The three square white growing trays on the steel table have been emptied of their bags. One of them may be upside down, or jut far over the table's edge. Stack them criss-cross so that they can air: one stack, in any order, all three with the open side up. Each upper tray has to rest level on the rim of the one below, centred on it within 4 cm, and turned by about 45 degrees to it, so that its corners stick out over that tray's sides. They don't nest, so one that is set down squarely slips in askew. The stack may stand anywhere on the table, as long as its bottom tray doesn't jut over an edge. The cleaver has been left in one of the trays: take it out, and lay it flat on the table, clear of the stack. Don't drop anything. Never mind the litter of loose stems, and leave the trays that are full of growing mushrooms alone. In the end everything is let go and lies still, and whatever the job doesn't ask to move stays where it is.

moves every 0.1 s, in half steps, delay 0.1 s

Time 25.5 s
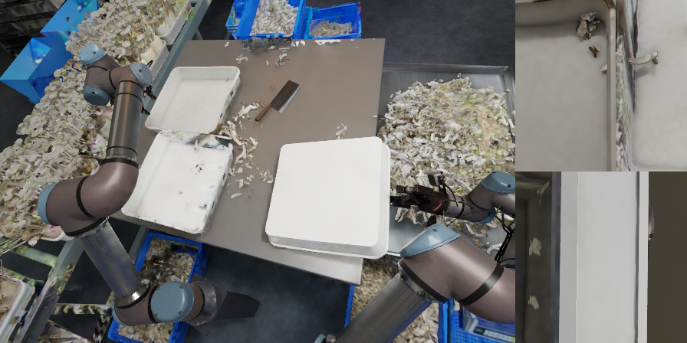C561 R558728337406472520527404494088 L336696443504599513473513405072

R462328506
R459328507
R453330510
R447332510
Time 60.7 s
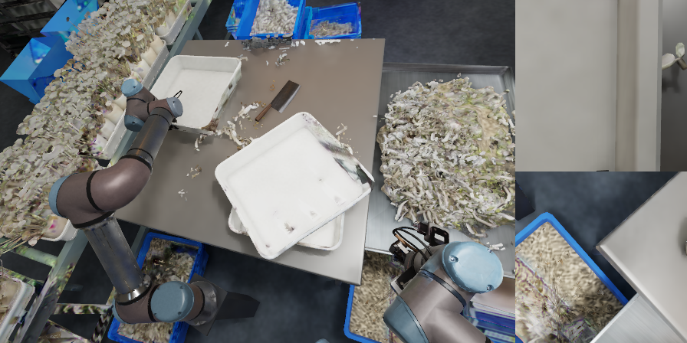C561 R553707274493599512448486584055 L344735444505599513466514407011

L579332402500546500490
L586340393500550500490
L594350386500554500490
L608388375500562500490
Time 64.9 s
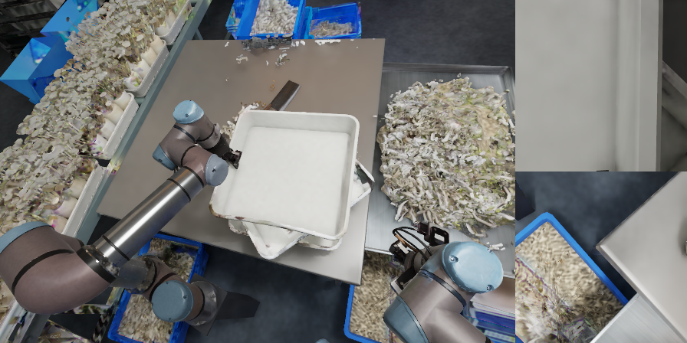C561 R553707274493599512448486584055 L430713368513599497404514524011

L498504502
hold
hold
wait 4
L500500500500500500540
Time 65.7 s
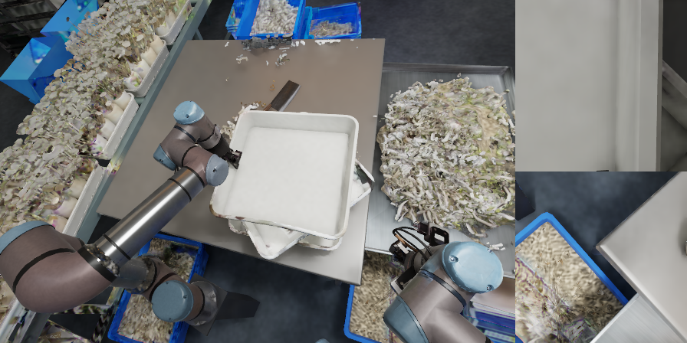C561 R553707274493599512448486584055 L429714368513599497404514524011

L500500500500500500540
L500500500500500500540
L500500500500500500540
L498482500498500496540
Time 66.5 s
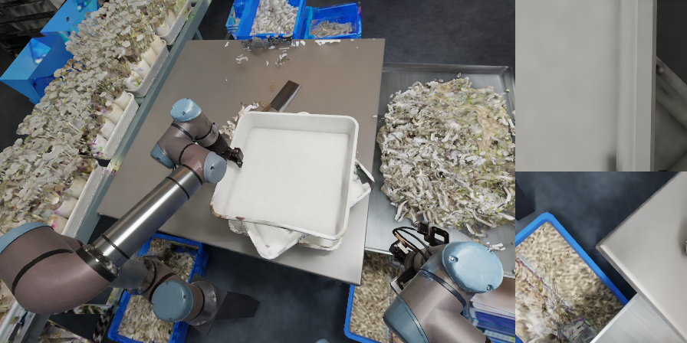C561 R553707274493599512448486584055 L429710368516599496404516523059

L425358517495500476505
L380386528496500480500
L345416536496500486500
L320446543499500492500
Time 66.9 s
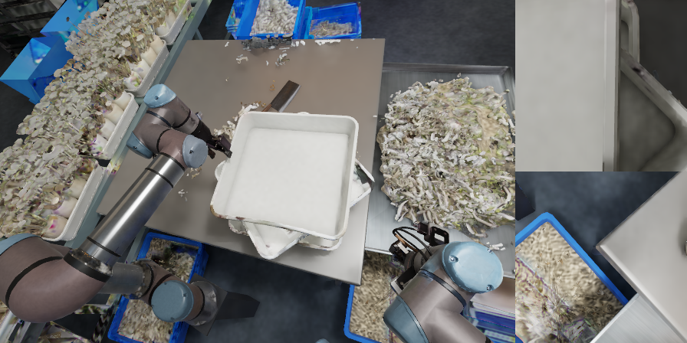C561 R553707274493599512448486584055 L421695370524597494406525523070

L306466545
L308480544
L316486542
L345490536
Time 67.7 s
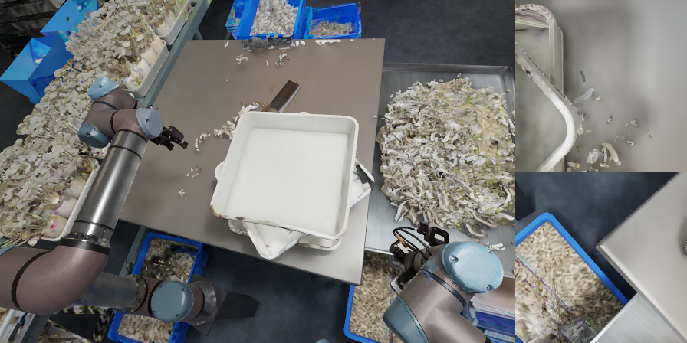C561 R553707274493599512448486584055 L383689379527596494407528523070

L486500504
L492500501
hold
hold
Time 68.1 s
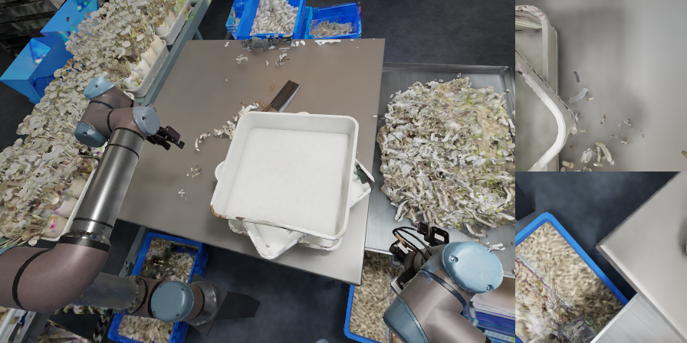C561 R553707274493599512448486584055 L381688380527596494407528523070

hold
hold
hold
hold
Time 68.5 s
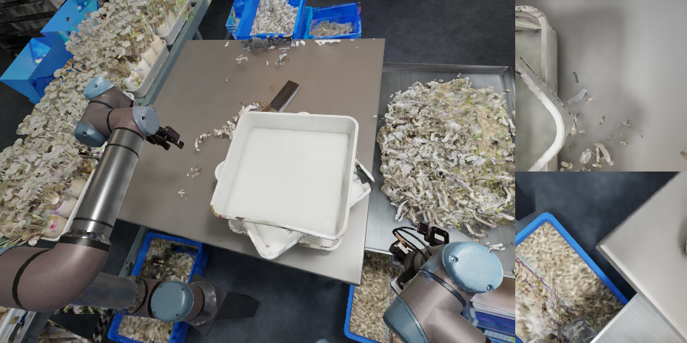C561 R553707274493599512448486584055 L380689380527596494407528523070

hold
hold
hold
hold
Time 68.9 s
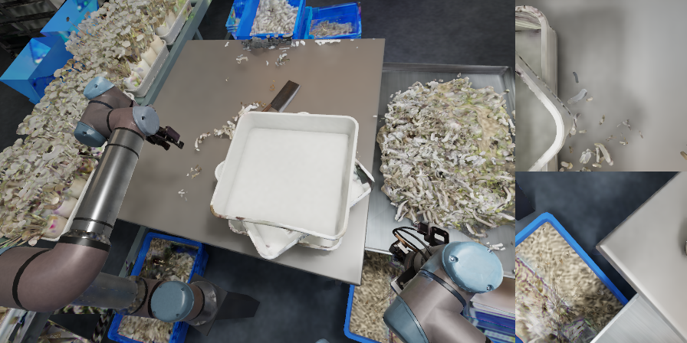C561 R553707274493599512448486584055 L380689380527596494407528523070

hold
hold
hold
hold
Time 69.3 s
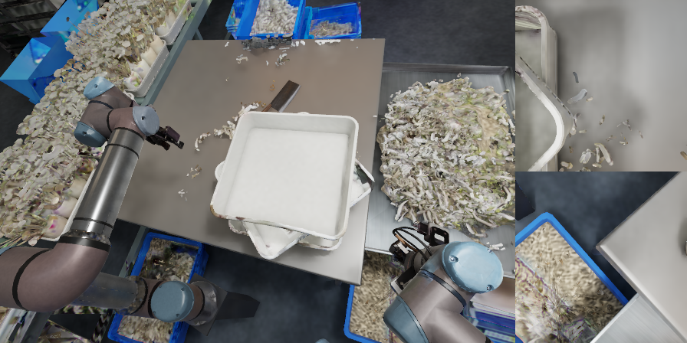C561 R553707274493599512448486584055 L380689380527596494407528523070

done
